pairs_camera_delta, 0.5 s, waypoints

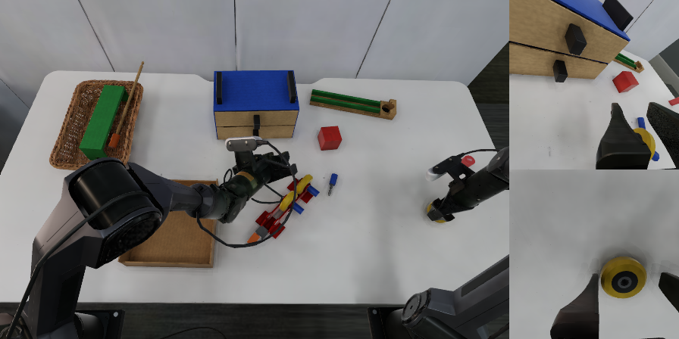R 487 98 768, -4 47 88, 86 -43 26, 77. L 56 -31 732, 53 -44 72, 80 -1 -60, 36. Camera 733, 3 -47 -88

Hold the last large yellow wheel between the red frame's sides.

R: position x=-4 y=+10 z=+8 rotation rx=-0.4 ry=-0.3 rz=+0.4 grip=-1 | L: position x=+0 y=+0 z=+0 grip=+1
